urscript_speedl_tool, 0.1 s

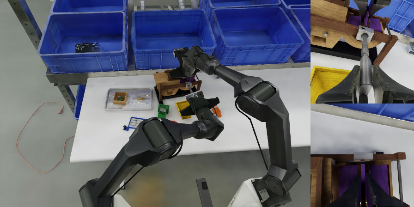R 143 602 657, 4 86 50, 96 -16 21, 4. L 173 624 530, -8 37 92, 93 -30 20, 15. Camera 733, 0 78 63, 100 0 0

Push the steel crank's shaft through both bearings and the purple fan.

speedl(in_tool([0.000, 0.000, 0.000, 0.00, 0.00, 0.00]), a=5) # right
rq_move(255) # right
speedl(in_tool([0.006, 0.001, 0.014, 0.00, 0.00, 0.00]), a=5) # left
rq_move(255) # left
